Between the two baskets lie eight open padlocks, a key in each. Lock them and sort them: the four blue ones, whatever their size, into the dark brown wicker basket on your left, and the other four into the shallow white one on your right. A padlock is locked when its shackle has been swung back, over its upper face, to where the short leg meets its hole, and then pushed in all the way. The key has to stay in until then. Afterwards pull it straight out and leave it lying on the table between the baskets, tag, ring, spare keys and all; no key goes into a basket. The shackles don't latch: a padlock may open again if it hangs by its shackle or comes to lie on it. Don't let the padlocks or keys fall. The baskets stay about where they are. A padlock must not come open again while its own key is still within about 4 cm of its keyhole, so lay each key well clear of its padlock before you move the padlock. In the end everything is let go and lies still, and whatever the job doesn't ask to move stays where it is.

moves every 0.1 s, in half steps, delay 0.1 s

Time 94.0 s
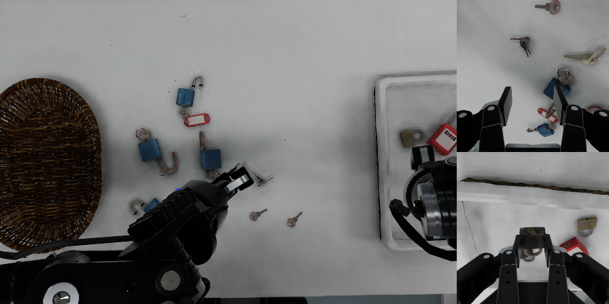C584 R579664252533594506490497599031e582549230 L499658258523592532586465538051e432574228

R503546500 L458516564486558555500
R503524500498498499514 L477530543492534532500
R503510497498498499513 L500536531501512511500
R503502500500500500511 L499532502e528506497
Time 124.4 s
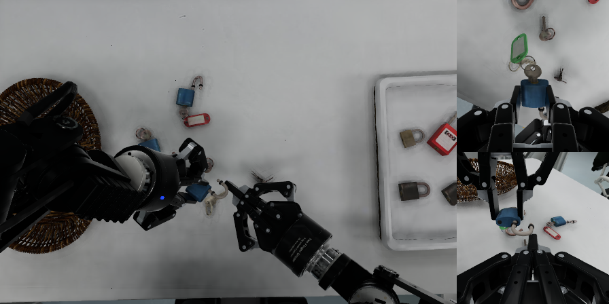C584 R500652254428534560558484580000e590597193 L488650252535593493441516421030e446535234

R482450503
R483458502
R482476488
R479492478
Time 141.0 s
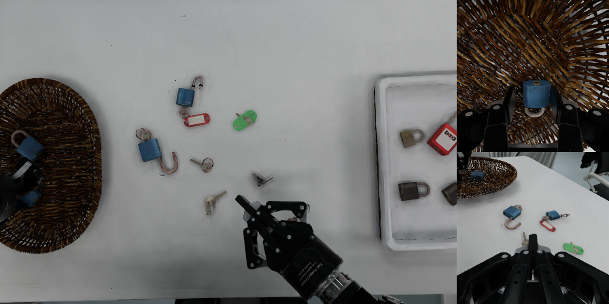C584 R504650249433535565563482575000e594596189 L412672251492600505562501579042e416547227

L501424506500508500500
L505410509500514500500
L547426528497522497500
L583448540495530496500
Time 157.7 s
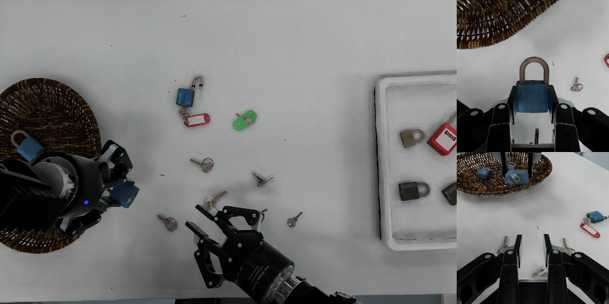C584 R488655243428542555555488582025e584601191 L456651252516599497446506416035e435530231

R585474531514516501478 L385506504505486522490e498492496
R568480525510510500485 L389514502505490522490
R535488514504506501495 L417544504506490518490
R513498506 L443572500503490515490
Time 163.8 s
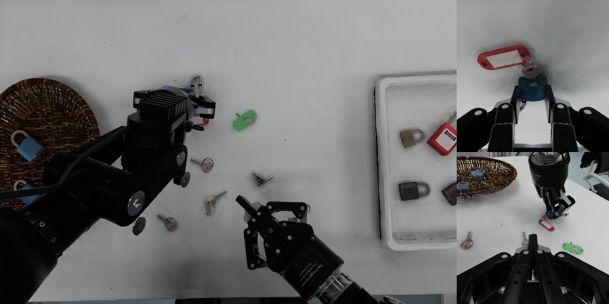C584 R504650249433535565563481575000e594596187 L480674297506590543599501483030e450573231

L500446500500504500490
L497412500497540510490
L498398490492576519490
L499416470495590519490
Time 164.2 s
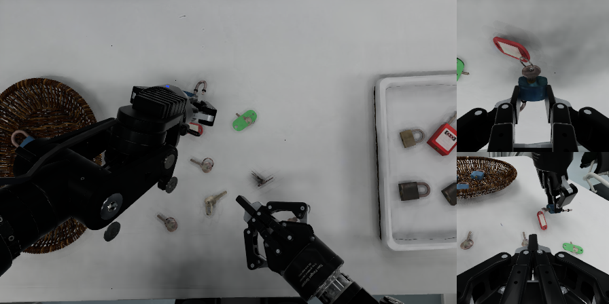C584 R504650249433535565563481575000e594596187 L482667293510592538595503469030e446564234

L502442450497594516490e467420502
L505468431496596515490e474442497
L506476433498596509490
R496506476500496500500 L509480430500598503490
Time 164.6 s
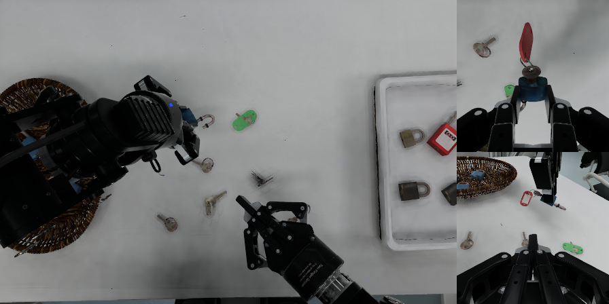C584 R504650249433535565563481575000e594596187 L484655281520595522550510414030e440547235

R491510454 L509482430503598500490
R485520433497492503500 L510482425505596497490
R477524424496490505500 L514482421506596492490
R468528463497492500500 L512484429506574492490
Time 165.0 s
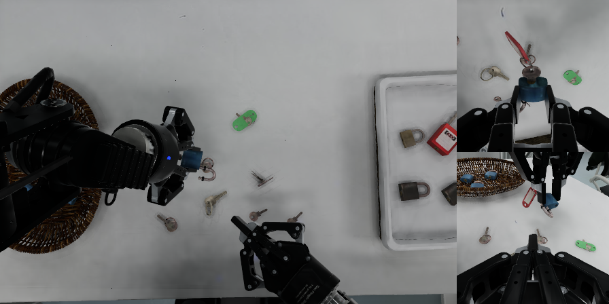C584 R502652239430534562560483578000e593598184 L487652262532595502469512406030e440540235

R459524505497494500500 L508488440506554492490
R472510516e476514504 L505492468502528494490
R491500508e491506495 L499496494
L498496506
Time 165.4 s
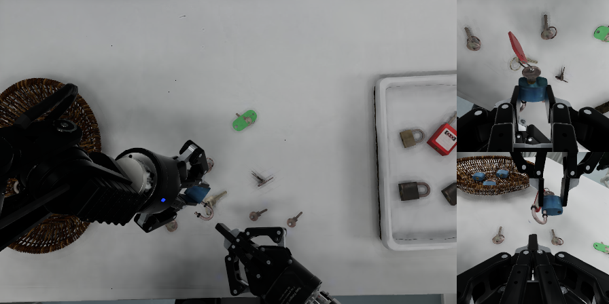C584 R496655238427534560558484580000e589600184 L489651251535593493441516421030e440538234

L499496504
L499498504
hold
hold
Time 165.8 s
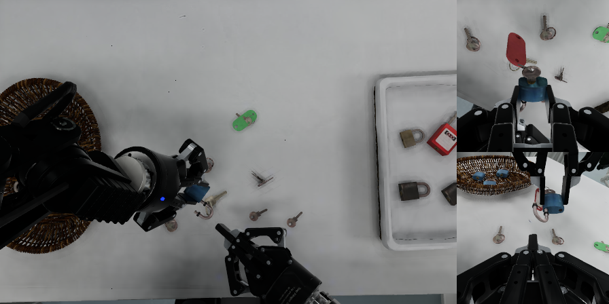C584 R496655238427534559558484580000e589600183 L489650252535593493441516421030e440537234

hold
hold
hold
hold
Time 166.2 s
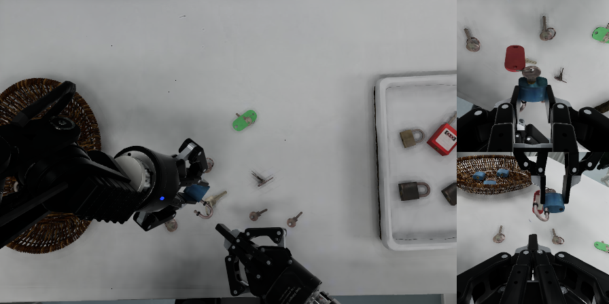C584 R496656238427534559558484580000e589600183 L488650252535593493441516421030e440537234

hold
hold
hold
hold
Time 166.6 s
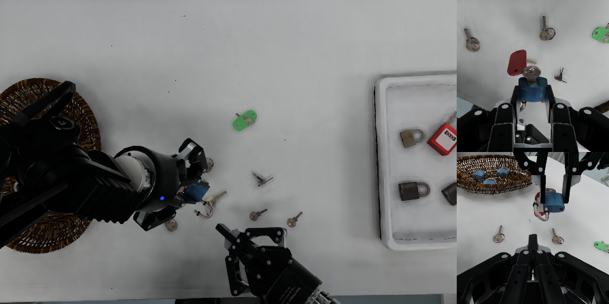C584 R496656238427534559558484580000e589600183 L488650252535593493441516421030e440537234

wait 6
R479512516
R459522531
R457506530
R469496519
R482470506
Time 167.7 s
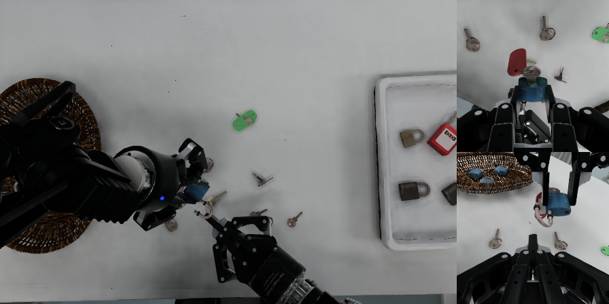C584 R491659242427535559558484580000e583603186 L488650252535593493441516421030e440537234

R487444497
R493440499
R496450502
R506466515
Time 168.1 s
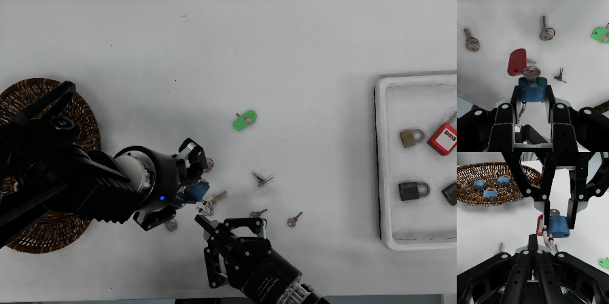C584 R488650241427535559557484580000e585601186 L488650252535593493441516421030e440537234

R514480527
R522490533
R522490533
R519496531
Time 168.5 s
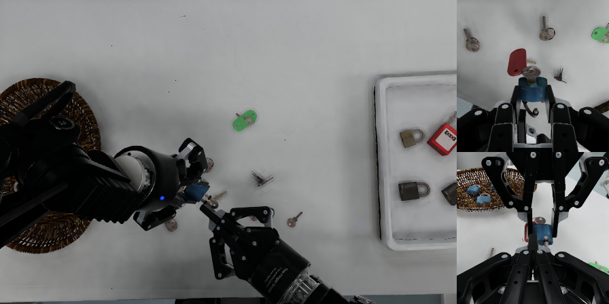C584 R491647246427535559558484580000e588600188 L488650252535593493441516421030e440537234

R515504526
R510510516
R504512511
R499506504
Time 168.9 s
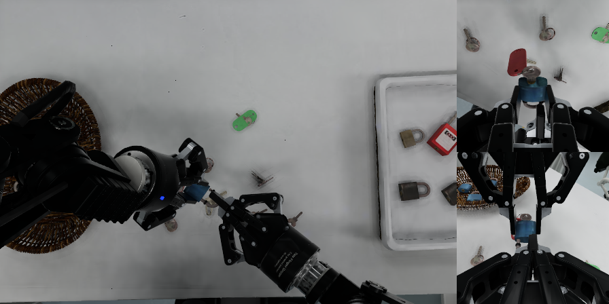C584 R494648250427534559558484580000e589599190 L488650252535593493441516421030e440537234

R500504503
R505496494
R510488485
R516494474
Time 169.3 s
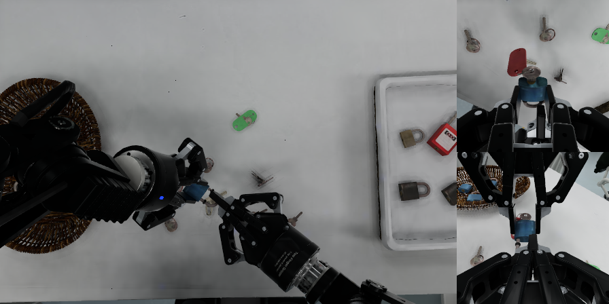C584 R494647250427534559558484580000e589598190 L488650252535593493441516421030e440537234

R519508467
R519522474
R514528483
R496518499
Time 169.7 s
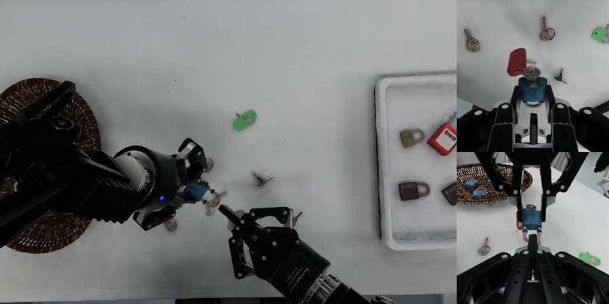C584 R498649245427534559558484580000e592598187 L488650252535593493441516421030e440537234

R478506511
R472498516
R476500517
R485500509
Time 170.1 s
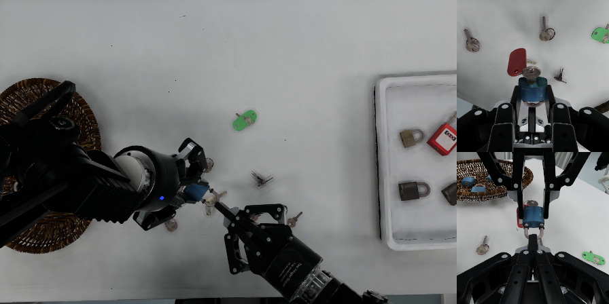C584 R496652247427535559558484580000e589599187 L488650252535593493441516421030e440537234

R493500505
R511504493
R524506483
R536502472
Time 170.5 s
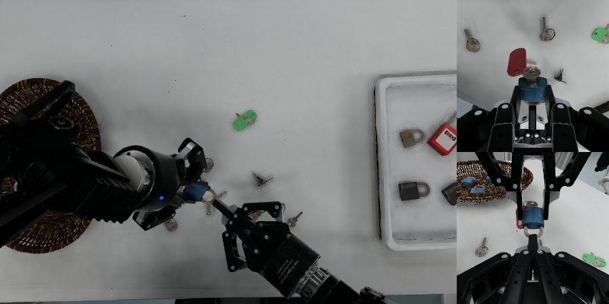C584 R496652247427534559558484580000e589599187 L488650252535593493441516421030e440537234

R537494468
R524496481
R508500494
hold
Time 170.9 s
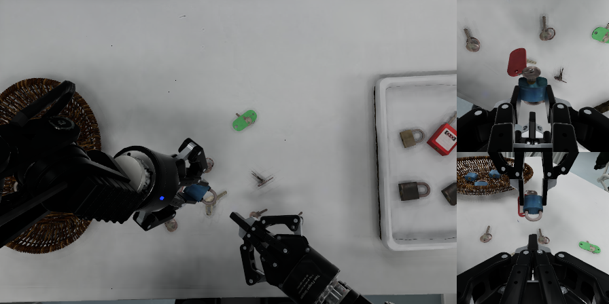C584 R502652242427535559558484580000e594597184 L488650252535593493441516421030e440537234

R498496499
R498496499
R498500499
hold
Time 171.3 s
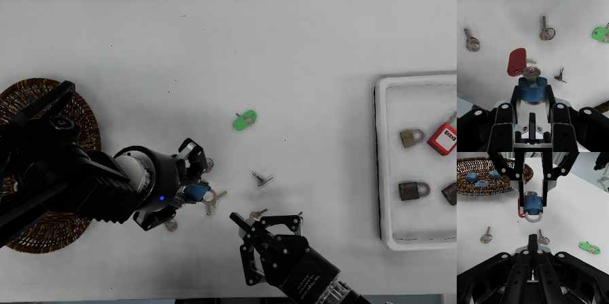C584 R502652242427535559558484580000e594597185 L488650252535593493441516421030e440537234

hold
R494492501501500496514 L499500502492466506490
R489484501502498494512 L497500500484430513490
R487476503504496493520 L497496497480410515490
R491478505505498491513 L496496499479396516490
R489476504505498491519 L497496497481394513490
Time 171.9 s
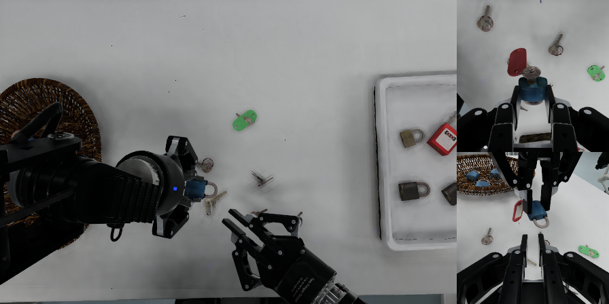C584 R500649242429538559556480580019e594597185 L488651253528596500493502400030e439536234

R489478501503498490513 L495498496485394511490
R489476504505496491519 L497502497488402508490
R493486502504498495513 L497502495493438505490
R495486503503498497507 L497502495493436505490
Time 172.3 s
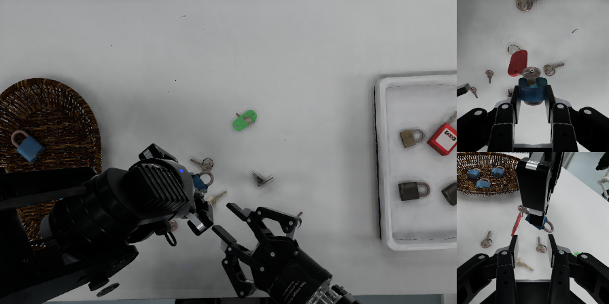C584 R498646242430541559553475581039e595596187 L488650254518598507559495419030e437538234

R496490502 L500500497495448503490
R496494502 L500502497497436503490
L497502500500402503490
L499502494494394498490
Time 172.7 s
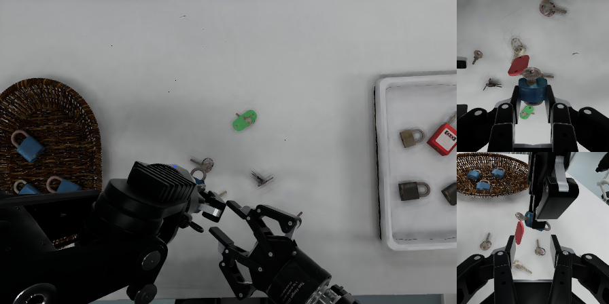C584 R497644243430541559552473581046e595596188 L486650254510599512593495464030e439541235

L501502493490392490490e509514502
L497502500493390486490e502510501
L498500506495392488490
R488506511 L500500503495410488490
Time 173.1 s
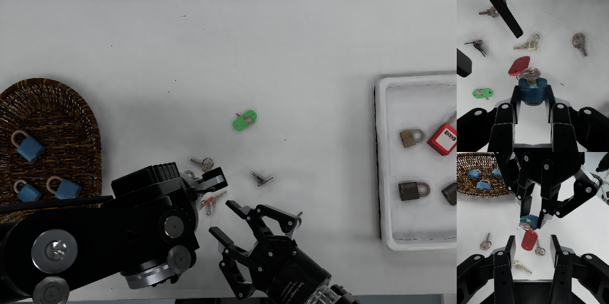C584 R497644243430541559552473581046e594596188 L486650253506599513589489545030e440545235

R477514522 L496502502495422491490
R470514527 L496502502497458495490e503496500
R468512526 L496504502498490499490e514478501
R472510521 L500496510
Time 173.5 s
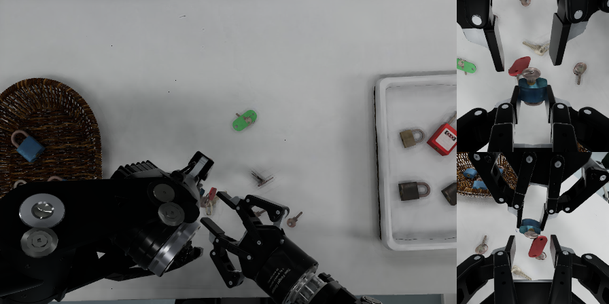C584 R493647247430542559552473581046e590598190 L485651252506599511560488579030e438548235

R478506518 L502496507
R488502508500500500460
R495498503502500501460 Le510486500
R494498498500500503467 L505498504e510486500
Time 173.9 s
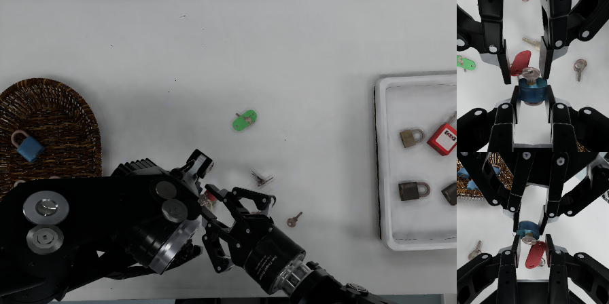C584 R490649250431542559552472581027e586599192 L484651253505599512560488579030e439546235

R495498496499500502480 L507498501
R495500496500498500480 L507498498
R495498496500498500480 L507498498
R497500495 L507498498
